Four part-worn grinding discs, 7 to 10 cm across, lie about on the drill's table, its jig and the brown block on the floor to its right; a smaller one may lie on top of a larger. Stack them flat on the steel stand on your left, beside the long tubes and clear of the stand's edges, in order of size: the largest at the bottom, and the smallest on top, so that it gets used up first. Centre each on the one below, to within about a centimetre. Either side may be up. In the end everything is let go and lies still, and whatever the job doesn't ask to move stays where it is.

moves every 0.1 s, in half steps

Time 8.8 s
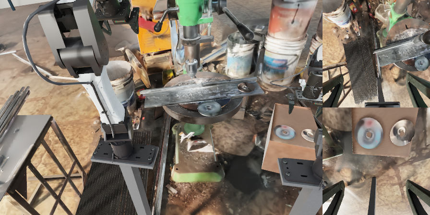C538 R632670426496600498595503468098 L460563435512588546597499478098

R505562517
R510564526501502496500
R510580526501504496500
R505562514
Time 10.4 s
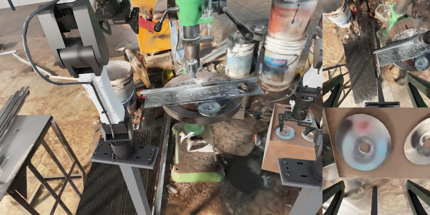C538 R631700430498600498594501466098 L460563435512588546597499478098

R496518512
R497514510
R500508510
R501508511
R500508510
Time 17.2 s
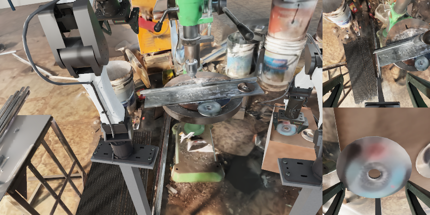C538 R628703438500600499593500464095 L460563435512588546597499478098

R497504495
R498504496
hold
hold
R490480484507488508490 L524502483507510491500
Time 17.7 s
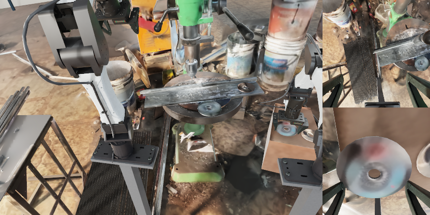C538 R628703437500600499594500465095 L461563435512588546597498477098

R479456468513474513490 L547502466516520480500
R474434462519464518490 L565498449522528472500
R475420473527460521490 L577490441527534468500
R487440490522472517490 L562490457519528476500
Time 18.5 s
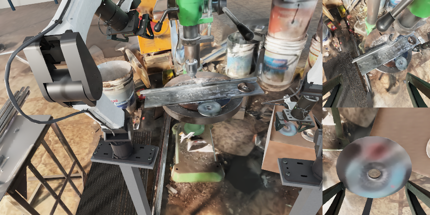C538 R620687424484598512599517496095 L475565424541573555588484456098

R473444473527470514490 L562496463519532476500
R473450473522474514490 L556500465516530480500
R471446475524472511490 L558498462516530477500
R468444473527470511490 L561498461517532475500
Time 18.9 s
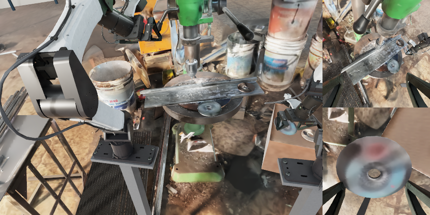C538 R615679417477596519597521512095 L483566420555562555580480443098

R468450473524472511490 L555498462512528479500
R467446477527472511490 L552498460511530476500
R463444473531470509490 L555496459513530474500
R464450474527474508490 L548498461509528476500
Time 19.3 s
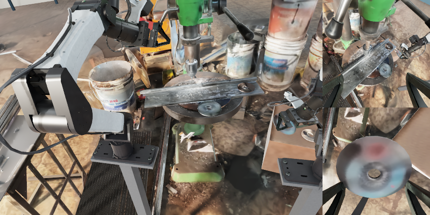C538 R610670411471592526594521528095 L490567416568551552569479430098

R462446478529472508490 L549496457510530475500
R459442475531470509490 L550498455511532473500
R465452480527474508490 L542500456506528477500
R463448486531474506490 L541498451506530477500
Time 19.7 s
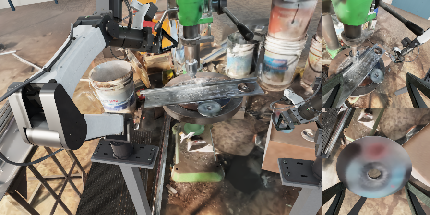C538 R604662406466588533588518543095 L497567412580539546556478420098

R455444483533470506490 L544496451511534473500
R462454483525476507490 L536500457506530479500
R459450488531474506490 L535504449504532478500
R450446483533470506490 L539498444511536476500
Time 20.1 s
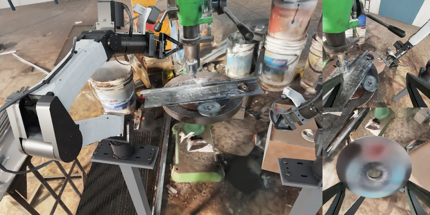C538 R599654403461583540582511556095 L502566406589526537542480411098

R439436477539466505490 L542504437510544475500
R437432486542464505490 L540506432509546476500
R434434487542464505490 L540508430509548479500
R433436485542462505490 L541508425510548480500
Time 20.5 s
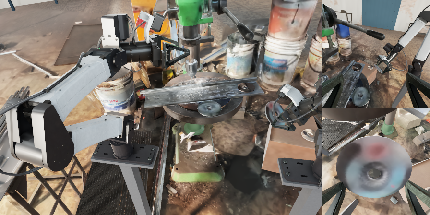C538 R591644399455574550572497570095 L509567398598510518519487403098

R433438485541464506490 L539508424509548482500
R433438485541462506490 L536510424508548483500
R434440484541464506490 L538510423507546485500
R435440482541464506490 L539512421504546485500
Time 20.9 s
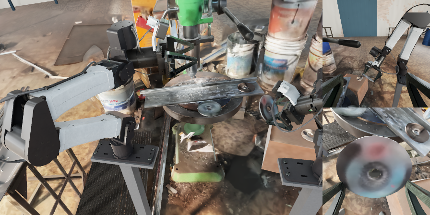C538 R582634397447564556558479579095 L516566387600498493493499400098

R436444481538464507490 L553518432500536490500
R438446482538464507490 L563520445495526496500
R453462486527474508490 L551518471494512501500
R452462483527474508490 L527510495
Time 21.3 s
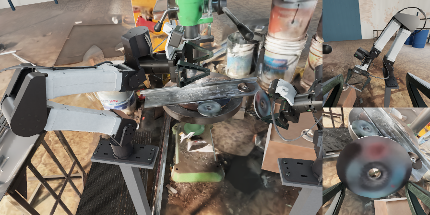C538 R574627395439553559546463581095 L524569377597496475474499403098

R450456479528470507490 L508502506498494499500
R444448477533466506490 L502498504
R444446474536464506490
R442450470535464507490
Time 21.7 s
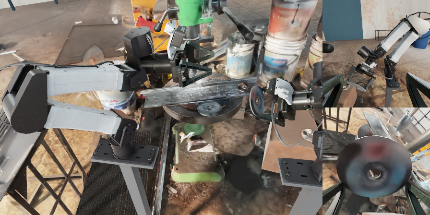C538 R567619392430542558533446578095 L525569378597496476476499403098

R444448471536466506490
R447446471535466507490
R448448469533466506490
R451448469533466506490
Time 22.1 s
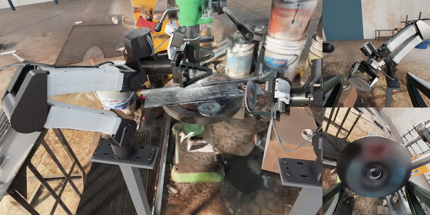C538 R559609389421528554520428567095 L525570378597495477477499403098

R452446467533466506490
R456444468533468506490
R456444468532470505490
R459442471532470505490
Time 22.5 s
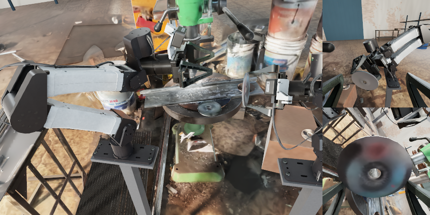C538 R552598385413516546511414550095 L525570378597495477477498403098

R460436474535472504490
R462426480536474506490
R462416483539476505490
R476438491522484504490
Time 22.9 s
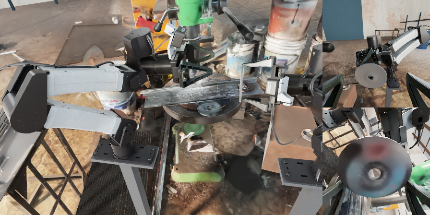C538 R546588381407505537507405531095 L525570378597495477477498403098

R477430497523486506490
R474420497528486507490
R477426500523488506490
R478428506519492508490
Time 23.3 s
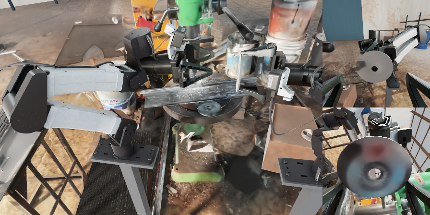C538 R543578379405497530508401515095 L525570378597495477477498403098

R478430508519492508490
R479428511518494509490
R486444515511498506490
R484456518506500505490
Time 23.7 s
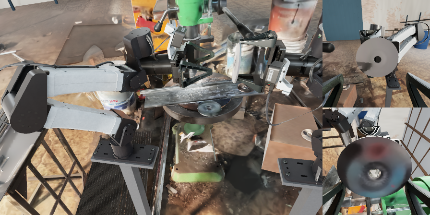C538 R540569378403491524510401503095 L525570378597495477477498403098

R481460518505500507490
R481462521505502507490
R483464522503504505490
R486466522503504505490
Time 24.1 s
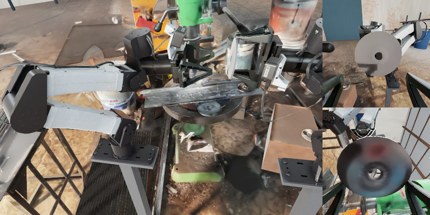C538 R537566378403488521512401500095 L525570378597495477477498403098

R487466523505504504490
R488468521505504504490
R487468520505504504490
R488472519505504504490
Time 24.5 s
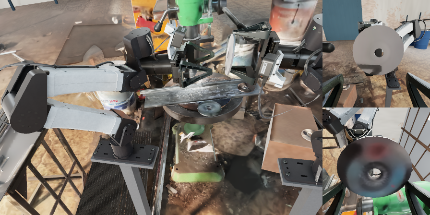C538 R535564379403487521513401498095 L525570378597495477477498403098

R492476519505506504490
R495478519503506502490
R496480518
R498480516
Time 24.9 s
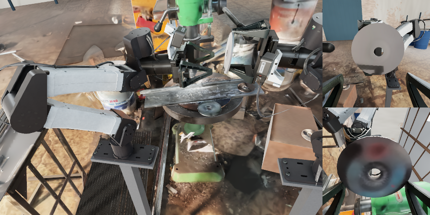C538 R535563379403487521513401496095 L525570378597495477477498403098

R498482516
R498482516
R497488513
R498494509
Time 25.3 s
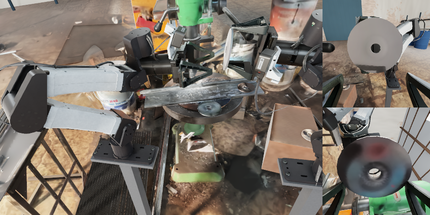C538 R534561381404486522514401496095 L525570378597495477477498403098

R499498504
hold
hold
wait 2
L512498497
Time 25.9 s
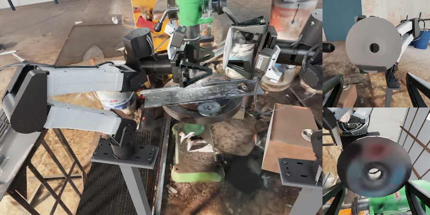C538 R534561381404486523514401496095 L525570378597495476476498403098

L524494496
L526494500
L528492507
L525484510502494497500
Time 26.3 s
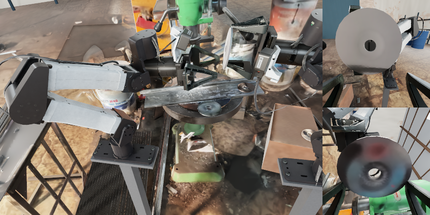C538 R534561381404486523514401496095 L528572376597497474474496403098

L524480509505494497500
L518478509507494495500
L518474509507494495500
L519474508508494493500
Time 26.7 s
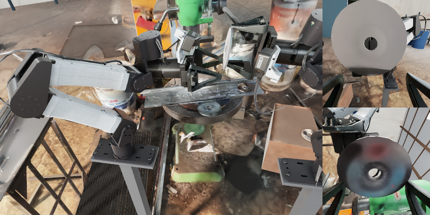C538 R534561381404486523514401496095 L531573375597498475475495403098

L522474507508496493500
L518472509508496493500
L514472511507494495500
L508470509508496493500
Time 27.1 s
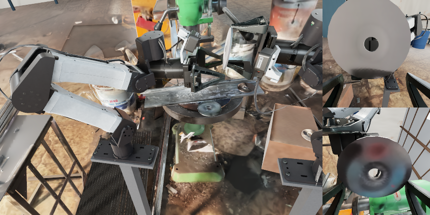C538 R534561381404486523514401496095 L532573375597498475475495403098

L508470509508496493500
L507472508507496495500
L507472508505496494500
L505480507504498495500
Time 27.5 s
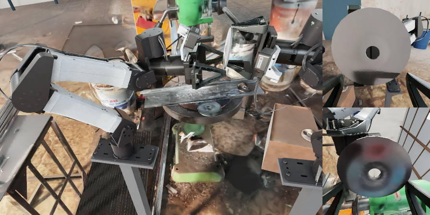C538 R534561381404486523514401496095 L533570376597496477476497403098

L503492505
L503494502
L500496500
hold
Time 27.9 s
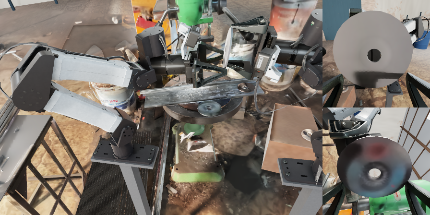C538 R534561381404486523514401496095 L533570376597496477477498403098

hold
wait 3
L500492500
L502486501
L502478501
